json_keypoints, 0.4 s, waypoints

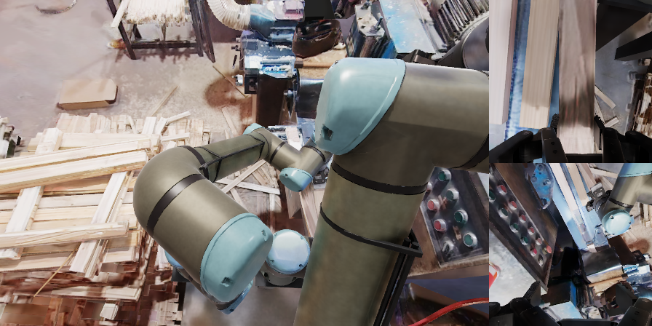R 200 -336 620, 46 -18 -87, 37 93 0, 88. L 266 -229 69, 0 0 -100, -16 99 0, 42. Camera -135 -38 976, 46 3 -89, 5 -100 -1
{"right": {"points": [144.5, -313.9, 724.4, 180.0, -386.0, 620.4, 220.1, -286.2, 620.5]}, "left": {"points": [266.2, -229.5, 188.7, 261.1, -198.6, 68.7, 271.3, -260.2, 68.6]}}

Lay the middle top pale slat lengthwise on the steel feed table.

{"right": {"points": [144.3, -314.0, 724.5, 179.8, -386.1, 620.3, 220.1, -286.3, 620.6]}, "left": {"points": [190.5, -242.7, 178.1, 190.0, -232.0, 58.1, 191.4, -254.0, 58.1]}}
